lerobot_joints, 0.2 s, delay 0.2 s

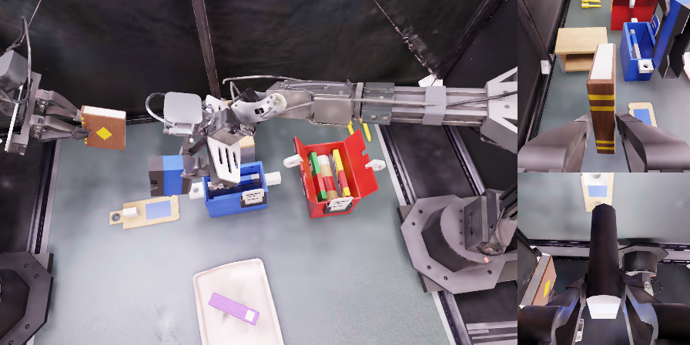R joints -22 9 5 32 34 -45, 154 55 224, -2 76 -65, -100 -5 -2, 27. L joints 75 -15 34 -53 63 92, 266 236 219, -1 -77 -64, -100 -1 1, 21. Camera -122 -38 732, 43 -6 -90, -14 -99 0
{"right_j1.pos": -22.3, "right_j2.pos": 8.7, "right_j3.pos": 5.4, "right_j4.pos": 32.2, "right_j5.pos": 33.9, "right_j6.pos": -45.4, "right_grip.pos": 51, "left_j1.pos": 74.5, "left_j2.pos": -14.6, "left_j3.pos": 33.6, "left_j4.pos": -52.8, "left_j5.pos": 63.2, "left_j6.pos": 92.3, "left_grip.pos": 38}

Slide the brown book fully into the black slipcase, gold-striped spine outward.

{"right_j1.pos": -30.4, "right_j2.pos": 4.7, "right_j3.pos": 18.5, "right_j4.pos": 72.6, "right_j5.pos": 28.1, "right_j6.pos": -86.5, "right_grip.pos": 30, "left_j1.pos": 57.4, "left_j2.pos": -19.0, "left_j3.pos": 21.3, "left_j4.pos": -32.0, "left_j5.pos": 63.6, "left_j6.pos": 62.4, "left_grip.pos": 15}
